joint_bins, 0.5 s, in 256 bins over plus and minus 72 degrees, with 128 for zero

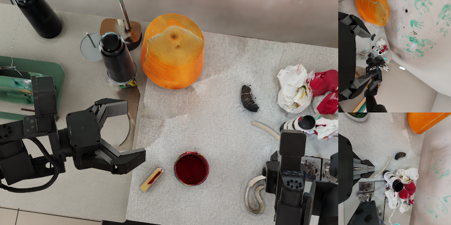R joints 8 -44 21 -134 -86 52 -74, 313 -211 83, 51 -11 -85, 5 -99 16, 3. L joints -43 97 -66 -147 98 2 -14, 302 94 349, 35 -91 -23, -74 -41 53, 106. Camera 211 39 970, 20 3 -98, 13 -99 0

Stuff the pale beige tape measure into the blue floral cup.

128 128 128 128 128 128 128 0 127 124 127 131 171 125 116 254
